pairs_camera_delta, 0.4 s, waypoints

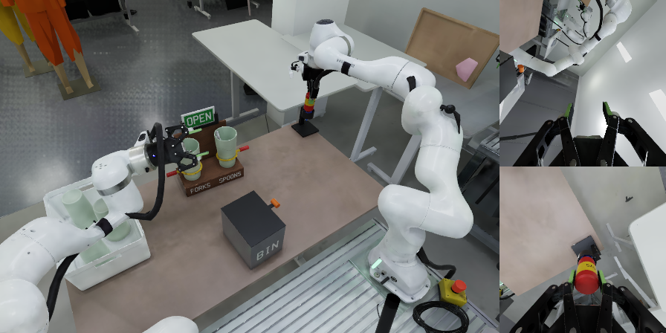R 281 -315 1423, -1 70 71, -2 -71 70, 47. L -141 -76 932, 96 -27 -9, -28 -95 -14, 62. Camera 982, 1 -70 -72

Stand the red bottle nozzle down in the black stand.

R: position x=+0 y=+2 z=+4 rotation rx=+0.2 ry=+0.1 rz=+0.1 grip=-40 | L: position x=+0 y=+0 z=+0 grip=-1
